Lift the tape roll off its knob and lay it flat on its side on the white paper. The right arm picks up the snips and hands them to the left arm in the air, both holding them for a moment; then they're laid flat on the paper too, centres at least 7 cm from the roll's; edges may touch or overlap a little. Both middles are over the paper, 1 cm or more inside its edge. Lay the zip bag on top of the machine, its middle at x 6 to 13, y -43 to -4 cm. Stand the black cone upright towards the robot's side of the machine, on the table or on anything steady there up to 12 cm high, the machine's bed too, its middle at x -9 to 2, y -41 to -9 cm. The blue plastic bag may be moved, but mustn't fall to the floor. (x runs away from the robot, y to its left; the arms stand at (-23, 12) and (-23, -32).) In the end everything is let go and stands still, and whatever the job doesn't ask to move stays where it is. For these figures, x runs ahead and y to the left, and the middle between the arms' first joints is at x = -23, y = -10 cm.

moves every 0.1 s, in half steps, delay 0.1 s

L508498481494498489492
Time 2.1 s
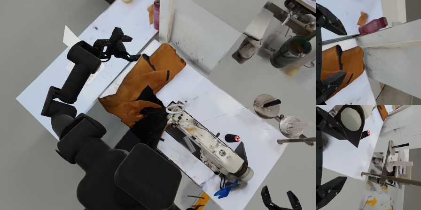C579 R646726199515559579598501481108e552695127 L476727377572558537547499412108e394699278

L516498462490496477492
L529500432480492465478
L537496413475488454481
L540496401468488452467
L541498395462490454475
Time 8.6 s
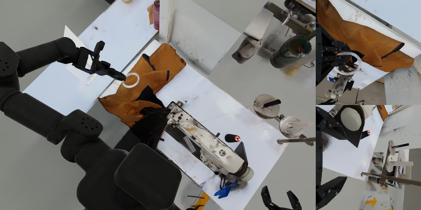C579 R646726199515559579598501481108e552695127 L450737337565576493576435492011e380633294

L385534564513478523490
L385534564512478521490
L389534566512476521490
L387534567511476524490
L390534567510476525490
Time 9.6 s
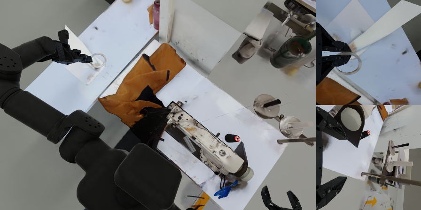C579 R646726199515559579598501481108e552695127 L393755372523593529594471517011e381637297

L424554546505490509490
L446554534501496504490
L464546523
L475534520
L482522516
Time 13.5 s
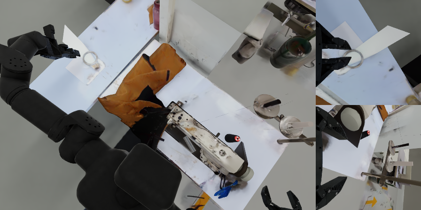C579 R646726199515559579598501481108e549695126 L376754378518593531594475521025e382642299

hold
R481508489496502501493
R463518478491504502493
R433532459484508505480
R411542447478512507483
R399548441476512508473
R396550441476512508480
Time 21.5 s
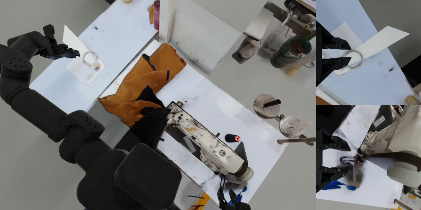C579 R596756185513582555597500477046e514681111 L376754379518593532594475521025e382642299

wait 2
R505520514
R508538527
R504540532
R503522520
R502518516
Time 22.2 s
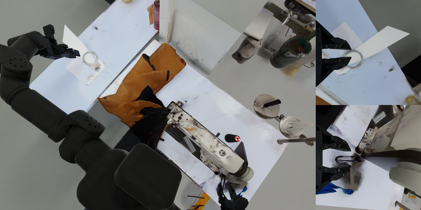C579 R597763190514582555597499477046e517684113 L376754379518593532594475521025e382642299

R504520515
R503520513
R503516510
R502514509
R502512509
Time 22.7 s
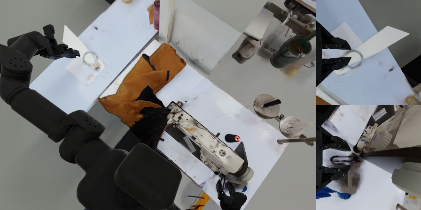C579 R598767192514582555597499477046e519687114 L376754379518593532594475521025e382642299

R502512509
R502510509
R502510509
R502508506
R500504503500500500465
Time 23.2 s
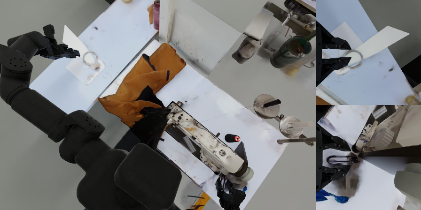C579 R598769194514582555597500477046e520688115 L376754379518593532594475521025e382642299

R501500502500500500465
R500500500500500500474
R500500500501500502486
R500500500500500500485
R500500500500500500485
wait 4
R494490489 L521496484499506496500
R490482480 L540490467498512491500
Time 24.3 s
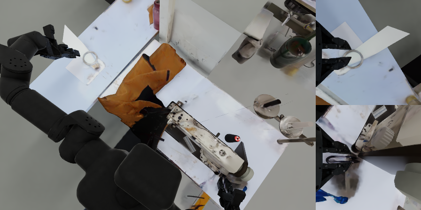C579 R598769194513582556597500477027e519687114 L377754378519593531594474520025e382640298

R483470465 L566484439495520484507
R476462456 L586482418493526478507
R468458462504502505490 L594480409493528475510
R464458473505504509490 L596480408493528475506
R455456494509504515490 L595478407493528475508
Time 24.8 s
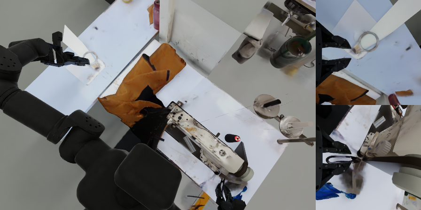C579 R591760187511581558597504476027e512681112 L399749359543588520590456501035e380630294

R445454510514504522490e479468489 L596478405493526475506
R440454524518506527490e484472489 L595478404493524475508
R435456527518506529490 L595476404494524472506
R434454536520506530490 L592476403494522472509
R435452537520506530490 L591476402495520474506e501480492
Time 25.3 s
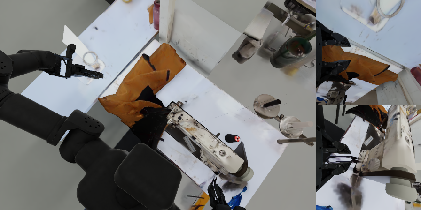C579 R574748194494570571591533475027e506676110 L423743335566575504575435485045e379623289

R435454540522506531490e488486497 L591476399495518474508e502484493
R436456545522506531490e492484496 L588478394494518472506
R436464542519506531490 L586478396494516472505
R435462547519506531490 L587476397494514472500
R436462555520506533490e492500503 L589476396494512472500
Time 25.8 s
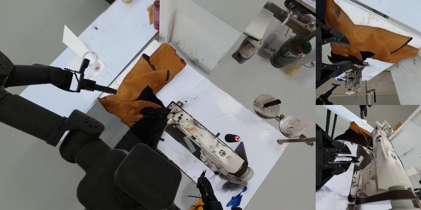C579 R557736205480551584575563480027e502675111 L446737310582556490553418477054e378623288

R438464558521508534490e497496500 L588476394492512471500
R436470555520506535490 L585474394494510469500
R436472557520506535490 L584474392492508471500
R440470564521508534490 L582474391492506471500
R442470565521508534490e497504502 L582474391492506471500
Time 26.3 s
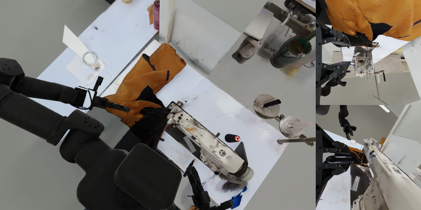C579 R541728221473527593551586490027e499678114 L469731284593532480527407477054e377632290

R443470567520508535490e505498496 L578476389491504472500
R434478561518506537490 L577474387490502470500
R440476559518506534490 L574474387488502471500
R450474559519508531490e496510508 L573476388489500473500
R459478549515506526490e510502497 L566478399490500475500
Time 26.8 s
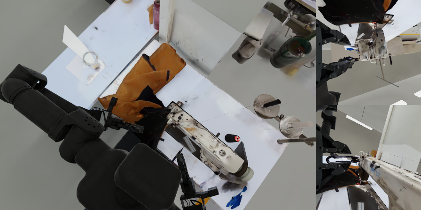C579 R528720237477502597523597504027e496681117 L489724257597505477501402482054e380653295

R455486537510502523490 L555480407490500477500
R469488529508502517490 L540490434493500485500
R480488526507504512490e515502493 L528494451494500489500
R490494513505502506490e523496487 L513498477e502530486
R488500501 L503500490e493508488
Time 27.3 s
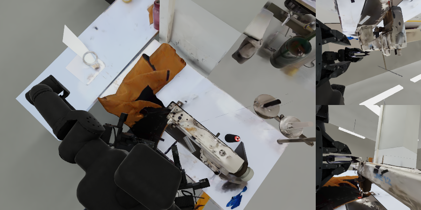C579 R521717244479492597510599510027e497682117 L499721241597491477487402487054e385673296

hold
hold
hold
hold
L526496498
L548492493
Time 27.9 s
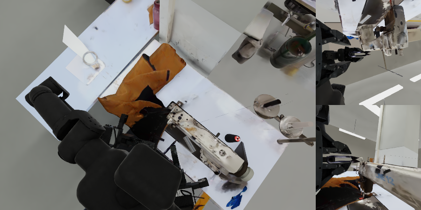C579 R520717244479492597510599510027e499682116 L500722241597493477489401487054e386675294

L554482494
L530488497
L523492497
L526496495
L526492495
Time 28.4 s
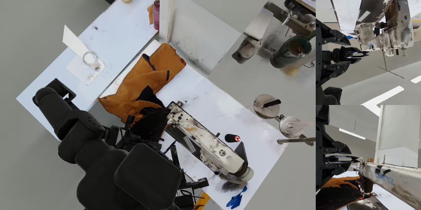C579 R520717244479492597510599510027e499682116 L509720239597492477488402487054e389680294

L522494496
L519494495
L518494497
L516494498
L516494498
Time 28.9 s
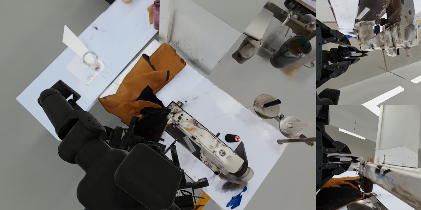C579 R520717244479492597510599510027e499682116 L513720238597492477488402487054e391684294

L514496499
L509496498499500498460
L504498499500500500460
L503500500500500500467
L501498502500500500485
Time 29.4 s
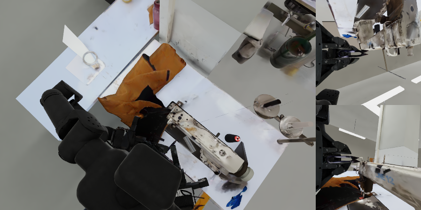C579 R520718244479492597510599510027e499682116 L515719238597491477488402487027e392685294

L501498502500500500485
L501498502500500500485
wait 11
R499500498500500500523
R499500498500500500523
R500502500500500500519
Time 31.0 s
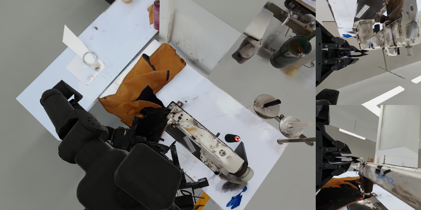C579 R520717244478492597509599511042e499682116 L515719238597491477488402487027e392685294

R503504500499502498507
R503504500
hold
hold
hold
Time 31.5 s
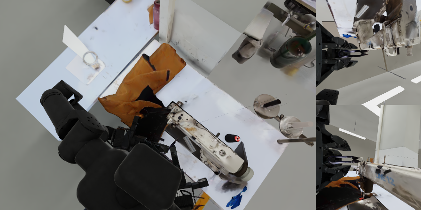C579 R520717244479492597510599510048e499681116 L515719238597491477488402487027e390682294

L475502507
L451502515
Re537492482 L418506535501498504490
Re546488477 L399508550501496507490
R493502498 L401520574501492514490
L410524590502490522490
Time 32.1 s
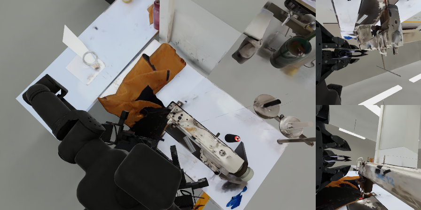C579 R520718244479492597510599510048e503680113 L495720249598495480492401486027e383665295

L416524598504488525490
Re538492483 L423522603506488524490
Re541492484 L424522604506488524490
R493502498 L422524606507488522490
L421524604507488522490e510422500
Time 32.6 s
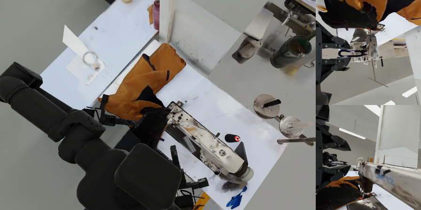C579 R520717244479492597510599510048e507679112 L474727275598517492515402484027e379639294

L422524606507486525490e516430501
L419528601505488526490
Re521496494 L419526601505488526490
Re519496493 L419524605505486526490
L419524605505486526490
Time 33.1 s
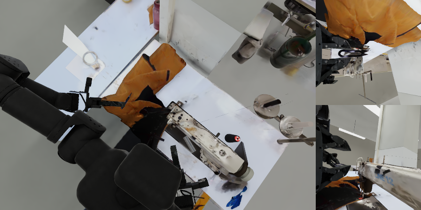C579 R520717244479492597510599510048e509679111 L453733302592539505539409485027e381624293

L418524606506486528490
L418524606508484529490
L418524604509484531490
L417524602506484531490
L415524603506482534490
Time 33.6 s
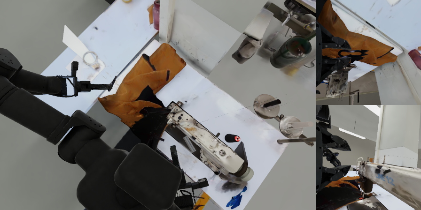C579 R520717244479492597510599510048e509679111 L431741328576561520564424488027e383618292

L415524603507482535490
L416522600507480535490
L416524600507480535490
L417524599507480538490
L417524599508478539490
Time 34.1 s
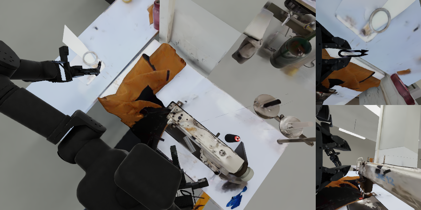C579 R520717244479492597510599510048e510679111 L408748353546581536587451500027e384619294

L417524599508478539490
L417526599508478539490
L419524598507478538490
L419524598508478537490
L423532597508480534490
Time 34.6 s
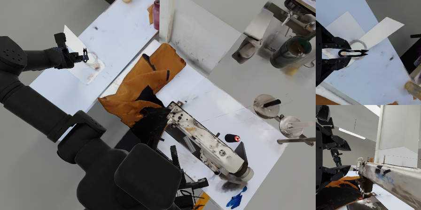C579 R520717244479492597510599510048e510678111 L384755378504588547597486518027e385630299

L428540593506484531490
L447548572503490518490
L464552555504494505490
L474548535
L484536528
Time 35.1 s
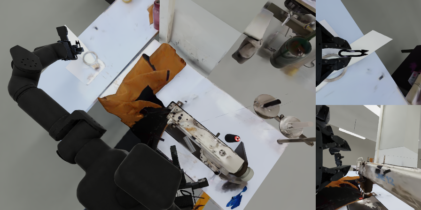C579 R520717244479492597510599510048e510678111 L371768394487587548597501524027e385652302

L490520523
L496516518
L499506511
L502500506
L501498504
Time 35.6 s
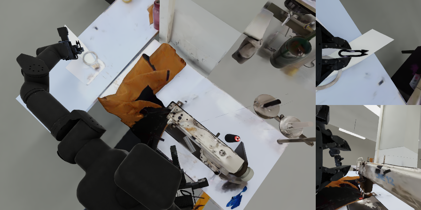C579 R520717244479492597510599510048e510678111 L369772397487586549597500525027e387662302

hold
hold
hold
hold
L500500500500500500515
L500500500500500500515
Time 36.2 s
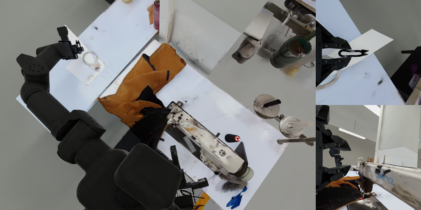C579 R520717244479492597510599510048e510678111 L369771397488586549597500525029e387662302

L500500500500500500513
L500500500500500500505
hold
hold
hold
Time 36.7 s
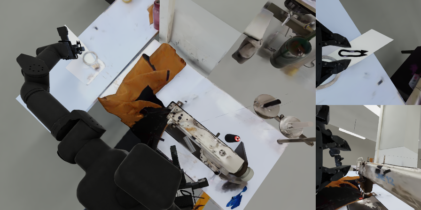C579 R520717244479492597510599510048e510678111 L369771397488586549597500525041e386658302

hold
L503478488
L507456477
L500432470
L500422467
L495432481
L496450488
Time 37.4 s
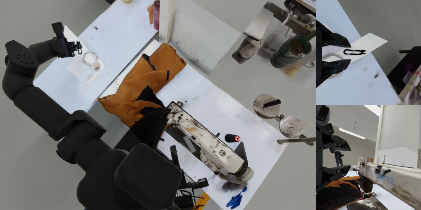C579 R520717244479492597510599510048e510678111 L371754393488586550597499525041e385641302

L498478491
L498492497
L499504496
L499502496
hold
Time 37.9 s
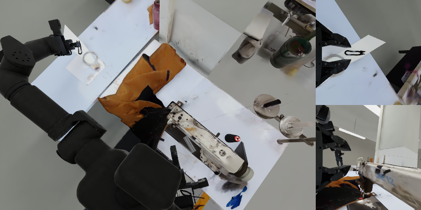C579 R520717244479492597510599510048e510678111 L371751393488586549597500525041e385635302

hold
hold
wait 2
R506508498495494491500
R512518496491490479500
R524530494488486461487
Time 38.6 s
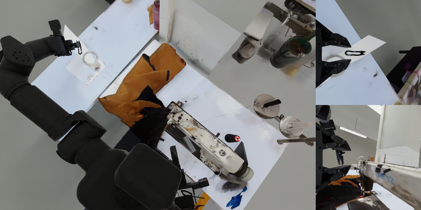C579 R521720243475497597516598507048e513678110 L371751392488586549597500525041e385635302

R529538492485482451487
R534542492484478447481
R534544492483478445487
R535544490482478443482
R534544492483478445487
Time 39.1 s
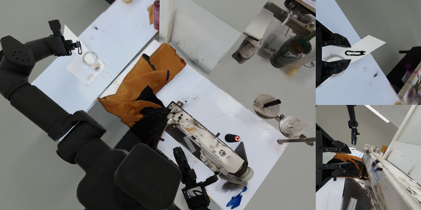C579 R529732240464528589559581499025e527678109 L371751392488586549597500525041e385635302

R534544492483478445489
R534546492483478445494
R534546492483476445500
R532546493481476446500
R529546492481478446500
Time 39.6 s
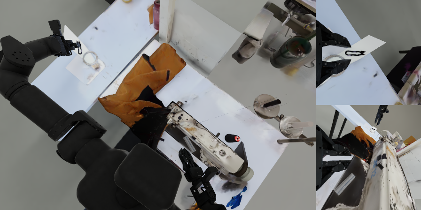C579 R538746237470560574591542503014e543677111 L371751392488586549597500525041e385635302

R528548494484478447500
R521544494485478454500
R519538495485480461500
R516526501490486470500
R511518501494490479500
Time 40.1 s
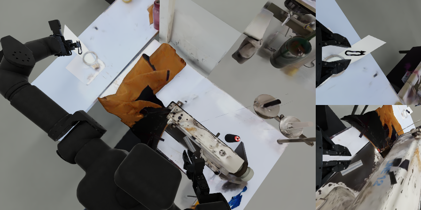C579 R545758234488579560599504515014e556678117 L371751392488586549597500525041e385635302

R504508502499494488500
hold
hold
hold
hold
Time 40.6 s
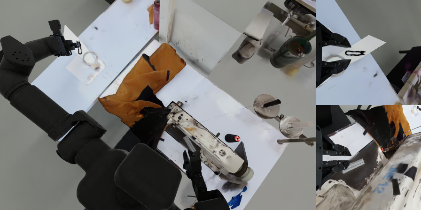C579 R546759234490580559598499517014e559679119 L371751392488586549597500525041e385635302

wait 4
R497518512
R496530524
R494532525
R498518517
R499516511
R499516511
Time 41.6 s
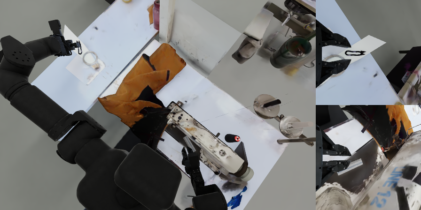C579 R545765239490580559598499517014e559685123 L371751392488586549597500525041e385635302

R497516512
R496514511
R497512510
R498512507
R498512507
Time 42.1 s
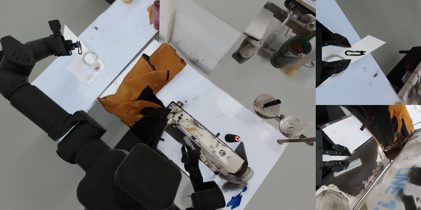C579 R545768241490580559598499517014e559689125 L371751392488586549597500525041e385635302

R496512508
R496508505
R499508498
R499506496
R499506496
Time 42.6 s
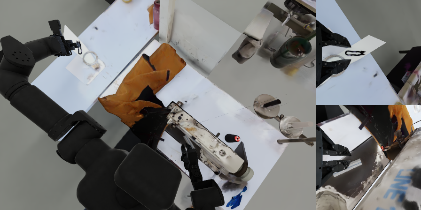C579 R544769243490579560598499517014e558690126 L371751392488586549597500525041e385635302

R499506496
R499506496
R499506496
R499506496
R499506496
R499506496
R499504496
R499504496
R499506496
R499506496
R485504491
R471504485
R460504481
R457506480
R461506482
R467506483
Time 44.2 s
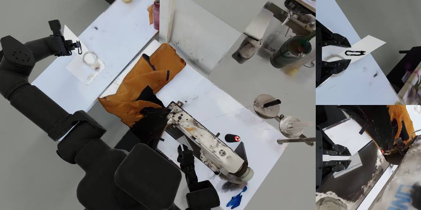C579 R538769241491579560599498517014e556690125 L371751392488586549597500525041e385635302

R472506486
R481506489
R483504488
R483504488
R481504489
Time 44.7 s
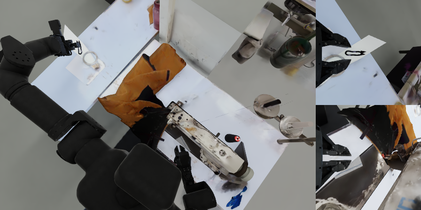C579 R534769240491579560599498517014e554690124 L371751392488586549597500525041e385635302

R481504489
R480504490
R485504491
R489504493
R495504494
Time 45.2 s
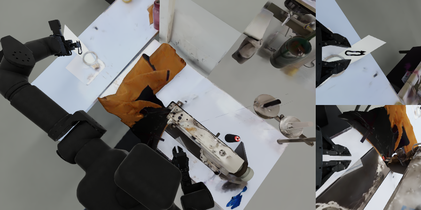C579 R532769239491579560598498517014e554690124 L371751392488586549597500525041e385635302

R496504495
R496504495
R496504495
R496504495
R496504495
R496504495
R496504495
R498504497
R498504497
R498504497
R498502497
R498502497
R499504496
R499504496
R498502497
R500504497
R500504497
R501484494498496501505
R501466494497490502505
R511454494497474502536
R519450498498460501534
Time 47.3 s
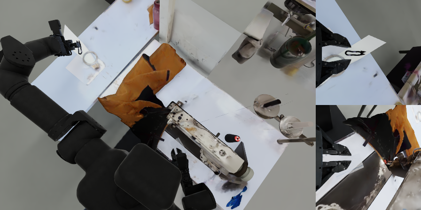C579 R529765235481581555596505527026e559686124 L371751392488586549597500525041e385635302

R534458492496460495540
R533460490497464492530
R531470488496476488520
R530478490497490482509
R514484499499496488500
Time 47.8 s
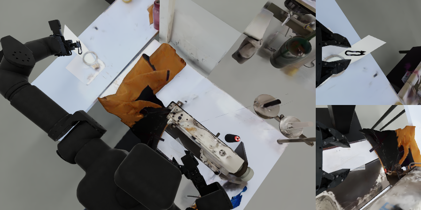C579 R535759229474587542587502550072e573676128 L371751392488586549597500525041e385635302

R505488509
R500492510
R500492510
R500492510
R500492510
R501494507
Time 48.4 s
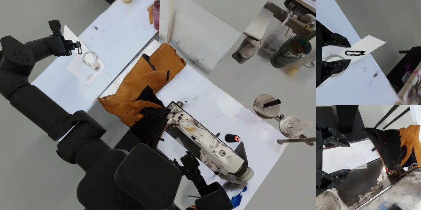C579 R536758229475587542586500551072e574675129 L371751392488586549597500525041e385635302

R499496506
hold
hold
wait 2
R499520518
R500538533
